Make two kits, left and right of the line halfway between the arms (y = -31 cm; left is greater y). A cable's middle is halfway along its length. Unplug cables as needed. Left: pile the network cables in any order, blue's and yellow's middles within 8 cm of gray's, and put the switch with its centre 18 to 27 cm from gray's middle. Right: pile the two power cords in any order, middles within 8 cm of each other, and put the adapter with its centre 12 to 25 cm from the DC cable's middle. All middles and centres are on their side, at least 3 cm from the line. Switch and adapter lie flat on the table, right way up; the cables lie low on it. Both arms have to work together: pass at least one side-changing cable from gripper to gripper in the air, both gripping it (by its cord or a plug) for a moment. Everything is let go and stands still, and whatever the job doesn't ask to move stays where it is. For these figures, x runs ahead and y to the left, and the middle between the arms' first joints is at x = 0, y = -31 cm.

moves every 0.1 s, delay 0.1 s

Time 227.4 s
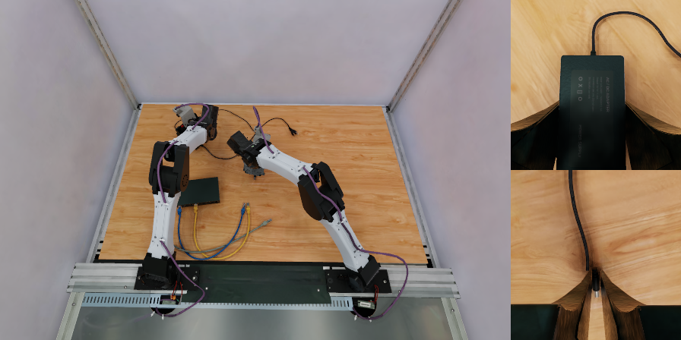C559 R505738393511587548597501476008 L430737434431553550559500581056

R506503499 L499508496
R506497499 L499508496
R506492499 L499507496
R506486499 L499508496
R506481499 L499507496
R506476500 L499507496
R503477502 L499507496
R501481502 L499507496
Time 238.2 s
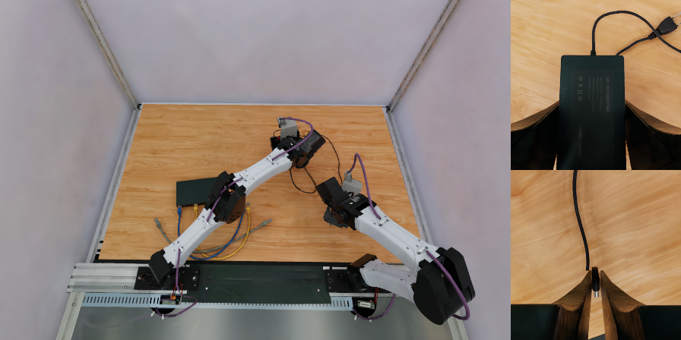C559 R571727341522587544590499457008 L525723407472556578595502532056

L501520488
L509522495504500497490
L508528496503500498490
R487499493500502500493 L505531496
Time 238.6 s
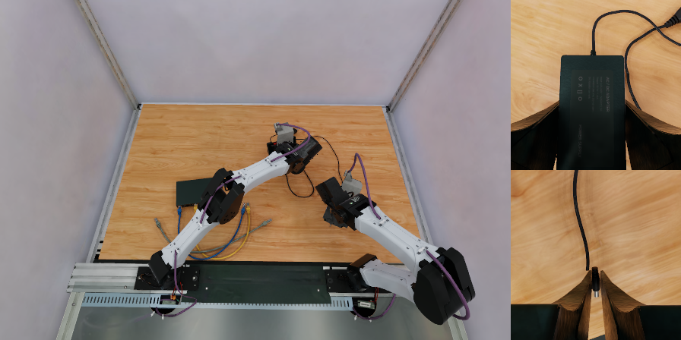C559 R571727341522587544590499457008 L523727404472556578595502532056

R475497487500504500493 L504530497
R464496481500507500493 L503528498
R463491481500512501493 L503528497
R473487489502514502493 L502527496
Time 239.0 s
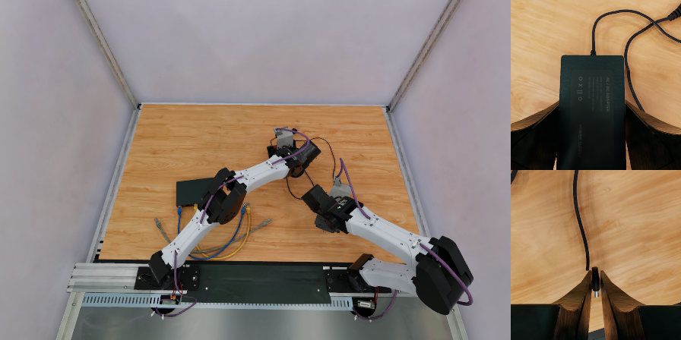C559 R562729336521588543592497462008 L524731404473555579595500532056

R474486489503516502493 L501524495
R474487486503516501493 L501522495
R477488487502513500493 L500522494499500503490
R473488485502513500493 L499522494499500503490
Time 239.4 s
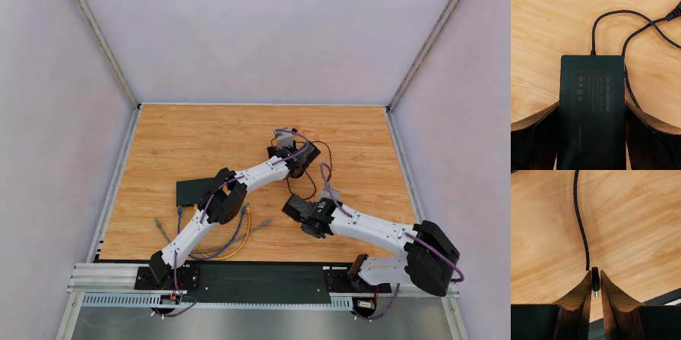C559 R551728331522588543590499456008 L525732405474555580595498532056

R474488485502515500493 L499522494498500503490
R478488487502513499493 L499522494498500503490
R475489485502513499493 L499522494498500504522
R475489485501513499493 L499522494498500504522
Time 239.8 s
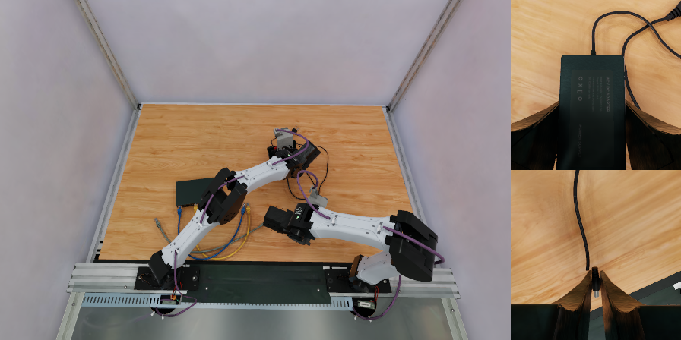C559 R541727326524587542587500450008 L525732405474554580595498532056

R479489487501512499493 L499522494498500503521
R477495488500511499493 L498508491498500503500
R479500488500511499493 L497494489497500503500
R485500491499509499493 L497495489497500503500
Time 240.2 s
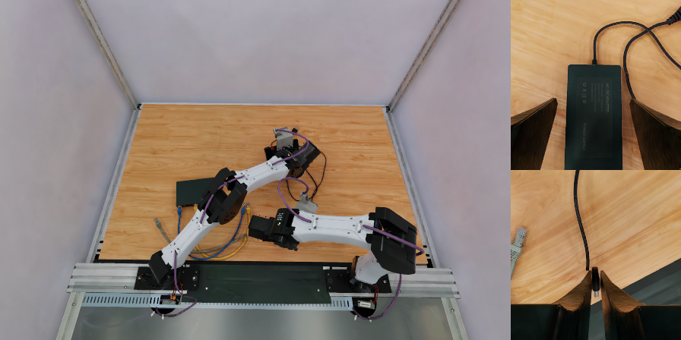C559 R532727323527587542583501445008 L524731405473553580594498533077

R487503492499507499493 L493484487497501502500
R491504495498506500493 L489480484496501503500
R487507497498505500493 L485478481494502504500
R488508497498504500493 L474487478491503505500
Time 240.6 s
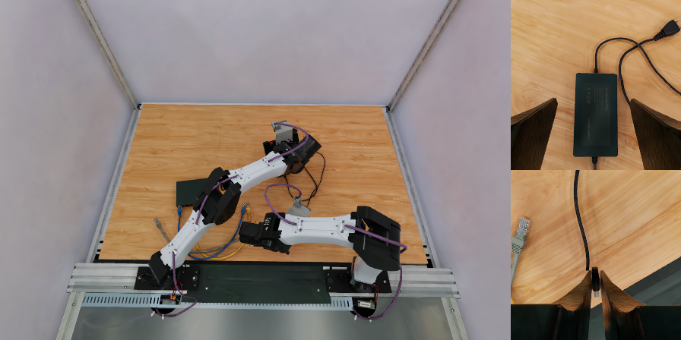C559 R528730322530586542582500442008 L523718404474552581594495533077

R489508497499504502493 L465500475489504506500
R490506497499504503493 L459512473486505507500
R493502497499504503493 L472521480487506506500
R496504497498504501493 L474523484487506504500
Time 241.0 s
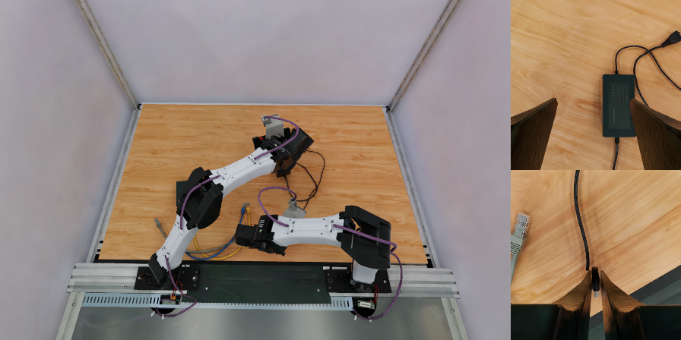C559 R525734322530586542581500442008 L513706398474553581594496533077

R499505497498503500493 L473526482486508503500
R500507496498503500493 L466528477484509503500
R501505496498503500493 L475525482486508502500
R503503495497503499493 L477519484488508500500
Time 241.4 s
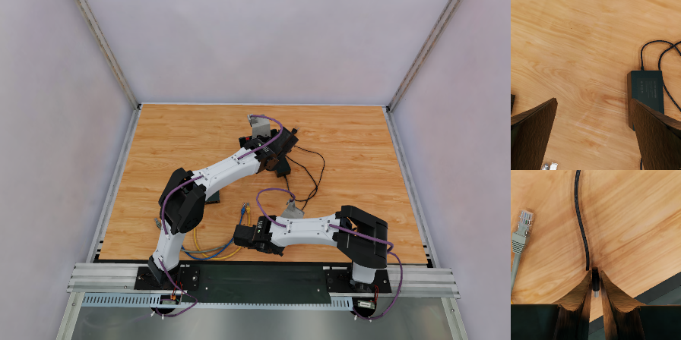C559 R523736322529586542581502442008 L502704394475558578595499531077

R506502495497503498493 L478521483487509501500
R507501495497503498493 L469527477484509502500
R506500495497503498493 L477527482486508502500
R507500495497503498493 L477524483486508501500
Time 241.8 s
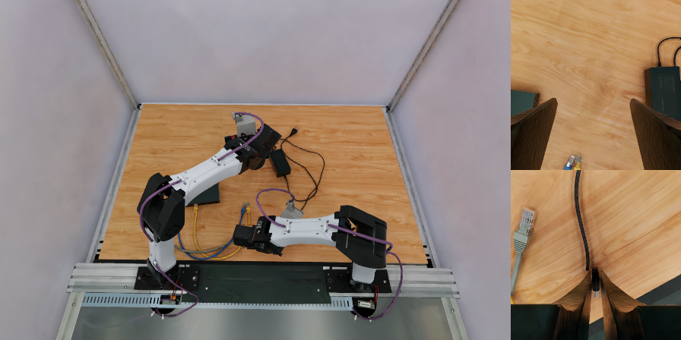C559 R522736322528586542581502442008 L491701391479561576596499528077

R507500495497503498493 L477524481486509502500
R507500495497503498493 L470526477484510502500
R507500495497503498493 L477526481485509502500
R507500495497503498493 L477524481485509502500
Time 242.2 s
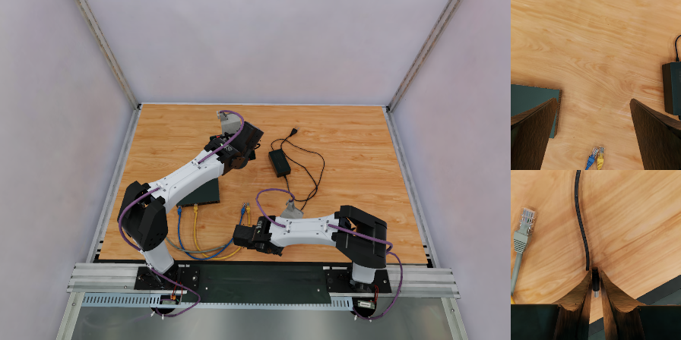C559 R522736322528586542581502442008 L481697387481564574597499526077

R507500495498503498493 L477526479484510502500
R507500496498503498493 L469529474481511503500
R507500498499502497493 L476530478483510503500
R507499498499501497493 L477526478483510502500
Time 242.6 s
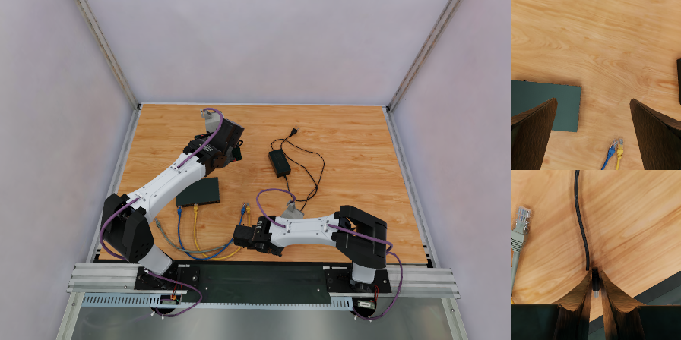C559 R522736321528587540580502440008 L471694384484567572597498523077

R507499498499501497493 L477528476482511502500
R506499499 L471529473480512502500
R506499499 L478530477482510502500
R506499499 L479527477482511501500
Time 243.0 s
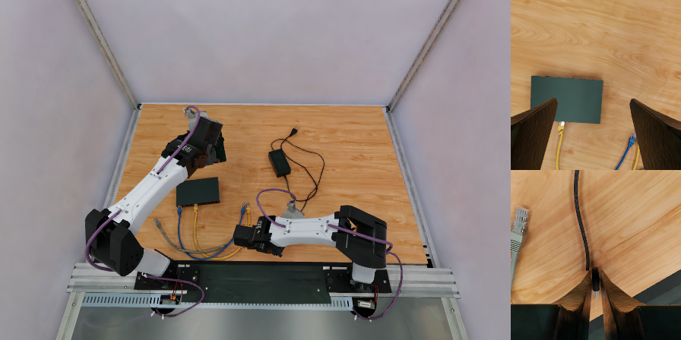C559 R523736321529587540580502440008 L460691380486571570598499520077

R506499499 L480528477481512501500
R506499499 L473528475479512501500
R505499499 L480529479481510500500
R503500499 L482527478482512499500
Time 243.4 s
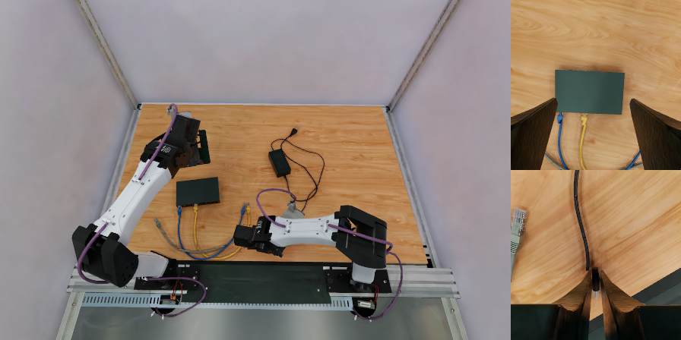C559 R523736321530587540580500440008 L448688376487574566598501518077

L483525477481513498500
L476523476480513498500
L483524480482511498500
L486520482483513497500
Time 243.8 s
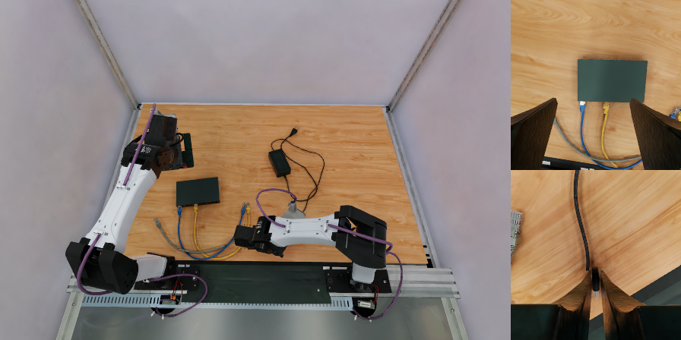C559 R524736321531587539579499439008 L437687370488579561599503516077

L489516485485513496500
L488513487486513495500
L487512488487511495500
L497514492488511494500
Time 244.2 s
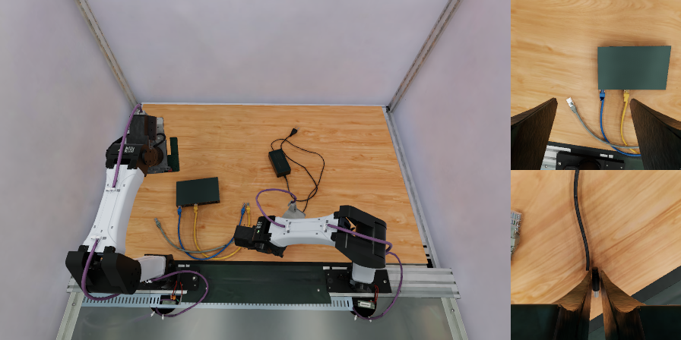C559 R524736321531587539579499439008 L428687366489583555599505512077

L502516493488511494500
L504516495489510493500
L503516496489509493500
L503516498490508493500
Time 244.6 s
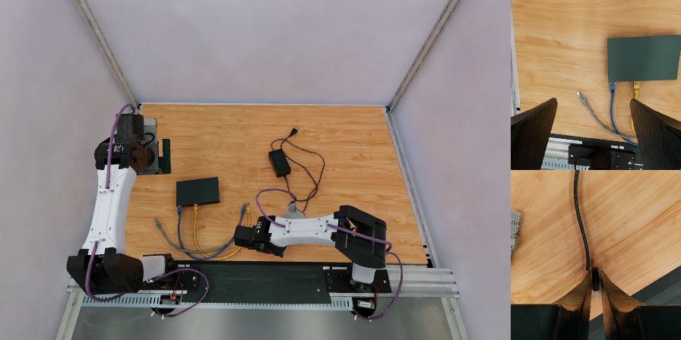C559 R524736321531587539579499439008 L424685363491584553599506508077

L504517499490508493500
L505518500490508493500
L505518500490508493500
L506518501491508492500
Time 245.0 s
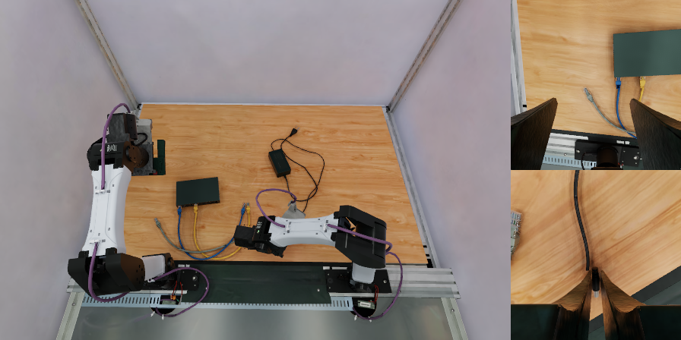C559 R524736321531587539579499439008 L421684361491585552600506507077

L509520503491507492500
L511520504491507492500
L512520505491506492500
L512520506492506492500
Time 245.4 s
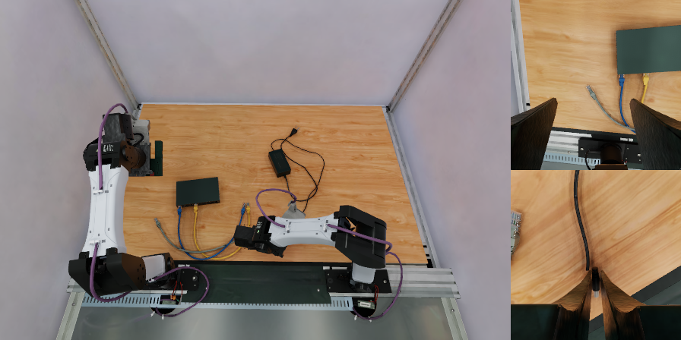C559 R524736321531587539579499439008 L420684360492586551600506505077

L512521506492505492500
L512522506492505492500
L512521506492505492500
L512522506492505492500
L512521506492505492500
L512522506492505492500
L512522506492505492500
L512522506492505492500
L512522506492505492500
L512521506492505492500
L511520506492505493500
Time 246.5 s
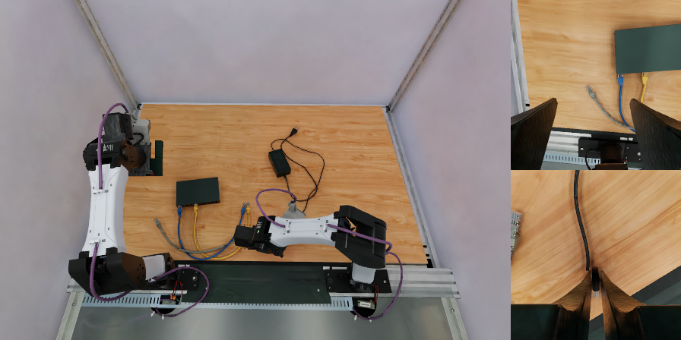C559 R524736321531587539579499439008 L420684360493586550600505504077

L509517504493504494500
L507512502495503495500
L507510501496503496500
L506510501496502496500
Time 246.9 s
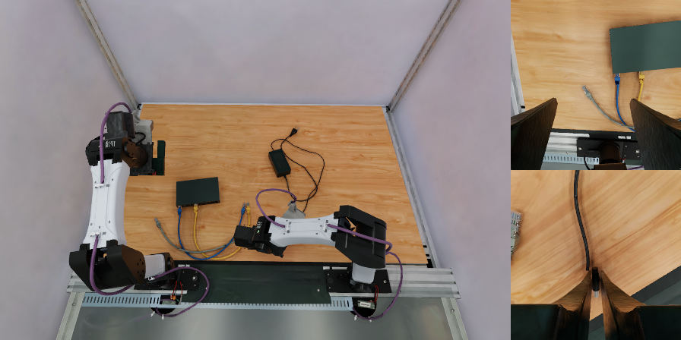C559 R524736321531587539579499439008 L421686361496588548600503502077

L506510501496502496500
L506510501496502496500
L506510501496502496500
L506510501496502496500
L506510501496502496500
L505510500496502497500
L504508500497502498500
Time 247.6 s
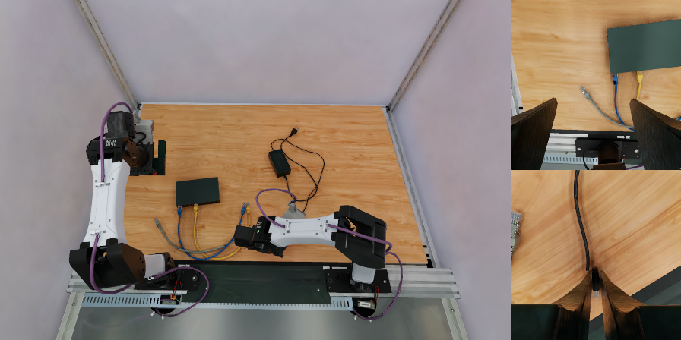C559 R524736321531587539579499439008 L422687362498588547600501501077

L502505499
L502504498
L501504498
L501504498
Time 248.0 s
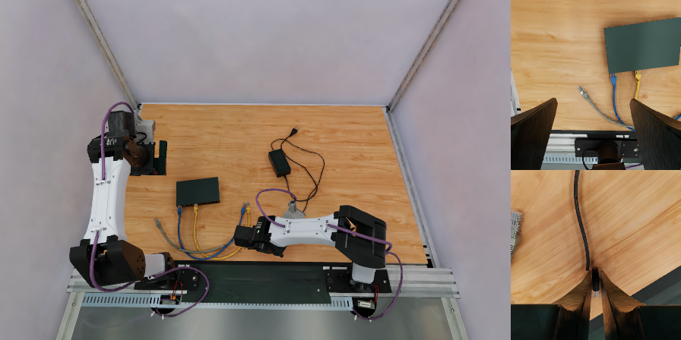C559 R524736321531587539579499439008 L423688362500589546600500500077

R500500500500500500519 L501504498
R500500500500500500519 L501504498
R500500500500500500517 L501504498
L501504498
L501504498
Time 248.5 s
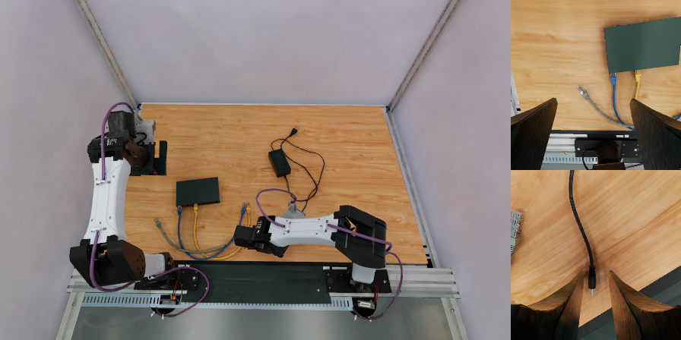C559 R524736321531587539579499439026 L423688362500589546600500500077

L501502499
hold
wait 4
R502486500
R503471500
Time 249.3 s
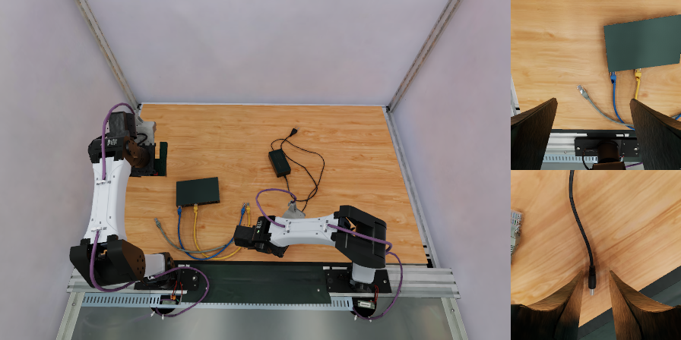C559 R524736321531587539579499439026 L423689361500589545600500500077

R511452501500499500500
R519437501
R538436502499495499500
R555443504498492497500
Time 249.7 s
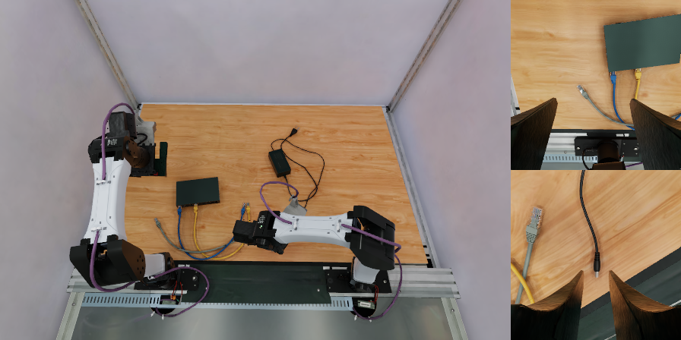C559 R523724321527587540579503439026 L423689361500589545600500500077

R564461505497490495505
R566475504497488493505
R563487502497487491500
R558491503497486491500
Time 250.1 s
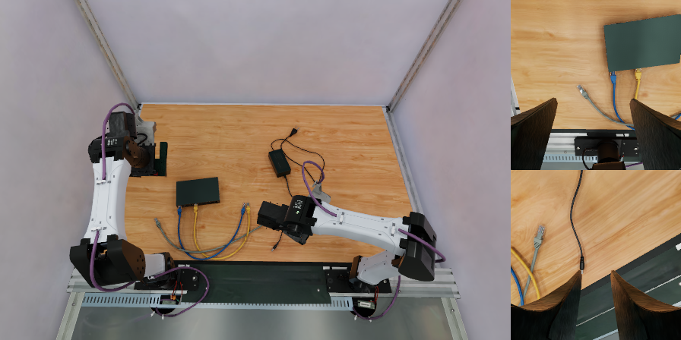C559 R538710324522589541582506442030 L423689361500589545600500500077

R556491504498486493500
R554491504498486493500
R554490503498485494505
R552491503497485493505
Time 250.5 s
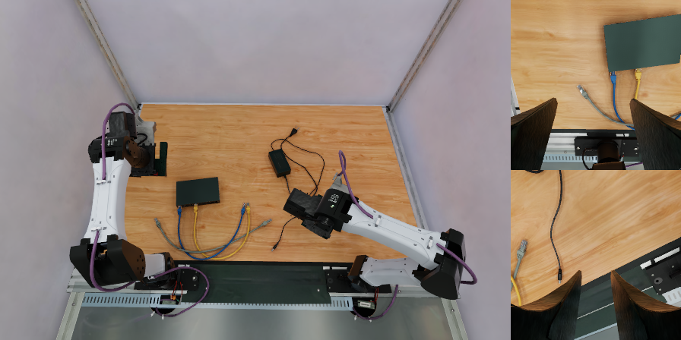C559 R552705327519589542586506449031 L423689361500589545600500500077

R551493502496485494500
R549494501495484494500
R547495499495482495500
R544495499494481495500
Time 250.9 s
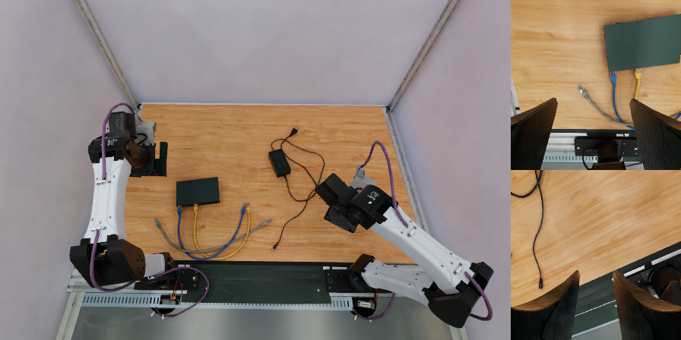C559 R568699329519588543588504453035 L423689361500589545600500500077

R541495501495480497505
R538494504495480498505
R535491508497479499500
R532487512500478501500
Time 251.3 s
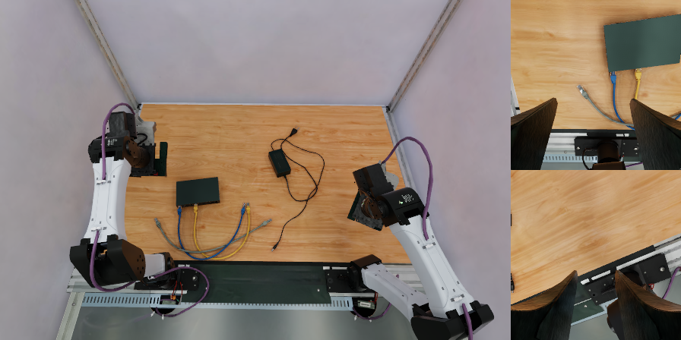C559 R585697328519591537590498457039 L423689361500589545600500500077

R527484515503477501500
R523484517505478501500
R517487517505479501500
R511490517505482501500
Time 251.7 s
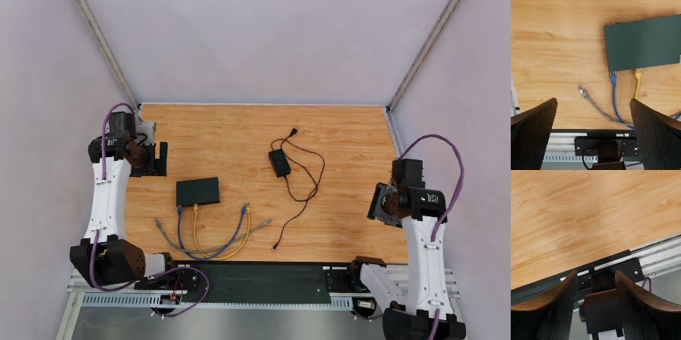C559 R595694328514592535594499466039 L423689361500589545600500500077

R510491517506485500500
R509491516506488500500
R510491515507490499500
R510490514507492499500
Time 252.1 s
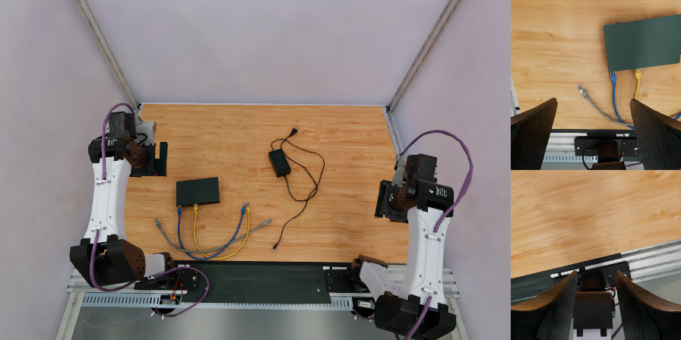C559 R599693330510593534597499474039 L423689361500589545600500500077

R509492513506492499500
R509492513506493500500
R509492513506493500500
R507493512506493500500
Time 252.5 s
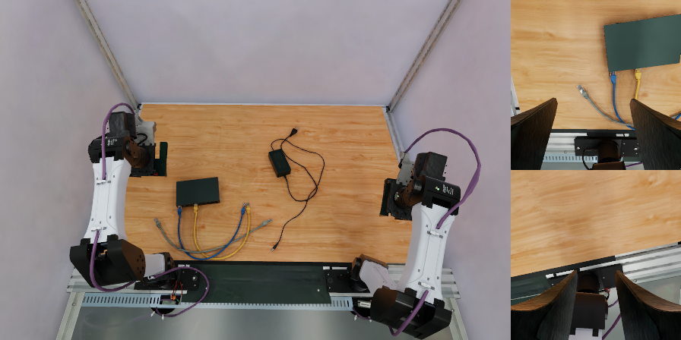C559 R602691331509593535597499477039 L423689361500589545600500500077

R503494511506494499500
R501495510506494499500
R500495510506495499500
R500495510506496499500
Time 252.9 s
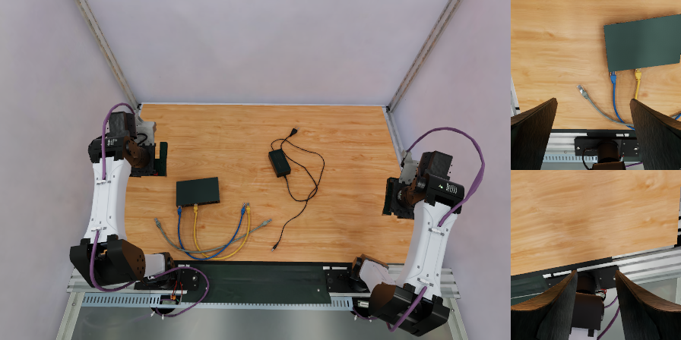C559 R603691331508593535598500479039 L423689361500589545600500500077

R500495510506496499500
R500495510506496500500
R500495510506497500500
R500495510506496500500
R500495509506497499500
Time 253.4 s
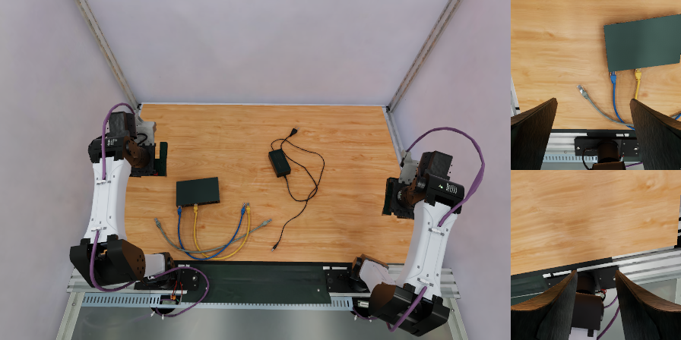C559 R603691331508593536598500479039 L423689361500589545600500500077

R501495509506497499500
R501495509506497499500
R501495509506497499500
R501495509506497499500
R501495509506497499500
R501495509505497499500
R501496508505498499500
R501497507504499499500
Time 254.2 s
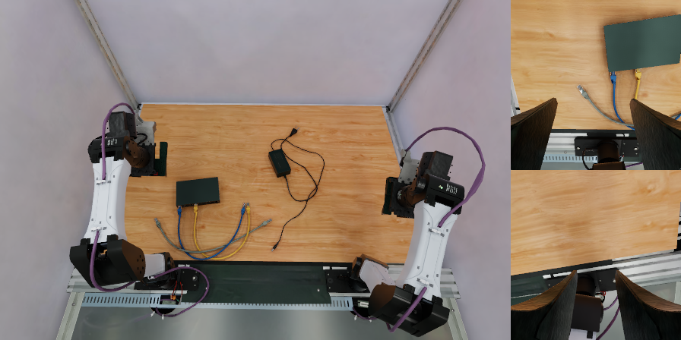C559 R603691332507592537598500481039 L423689361500589545600500500077

R501498505503499499500
R501498504
R501498504
R501498503
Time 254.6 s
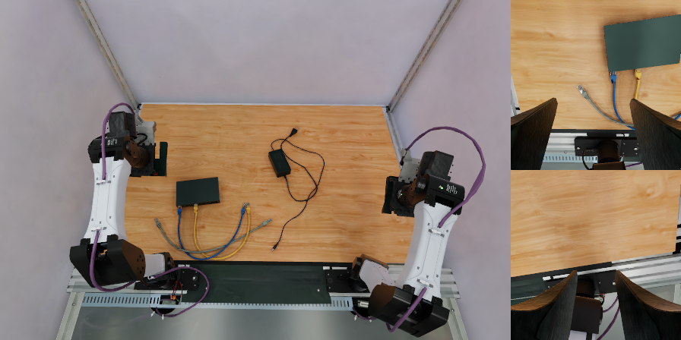C559 R603690333507592539598500482039 L423689361500589545600500500077

R501498503
R501498503
R501498503
R501499503
R501498503
R501499503
R501499502
R501499502
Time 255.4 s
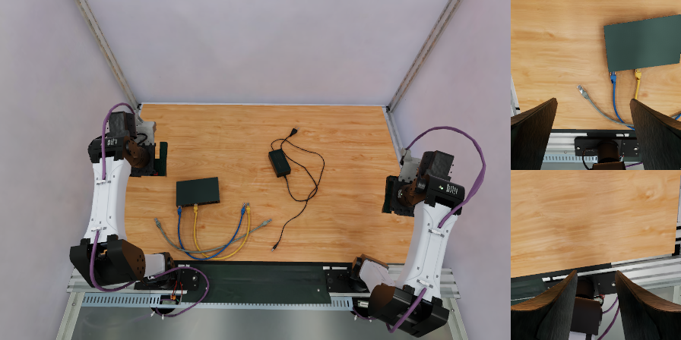C559 R603690333507591540598500483039 L423689361500589545600500500077

hold
hold
hold
hold
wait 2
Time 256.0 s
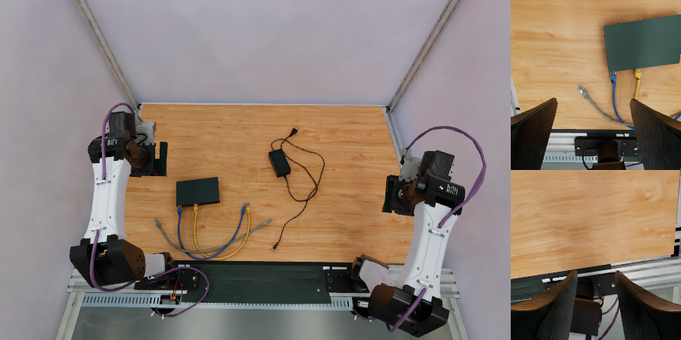C559 R603690334507591540598500483039 L423689361500589545600500500077

done
